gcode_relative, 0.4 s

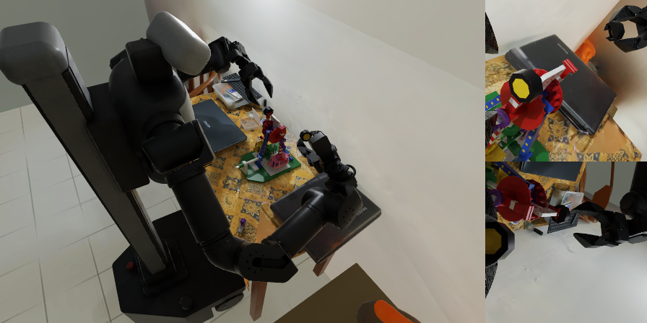R 457 -170 298, 25 94 -25, 88 -11 47, 37. L 459 124 264, 7 -86 -51, -74 30 -60, 55. Camera -62 -707 959, 30 60 -74, 89 -45 0

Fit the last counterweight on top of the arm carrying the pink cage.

T1 G91 G1 X-6.7 Y73.0 Z-46.1 A16.3 B18.5 C13.7 S0.0
T2 G91 G1 X0.0 Y0.0 Z0.0 A0.0 B0.0 C0.0 S54.9
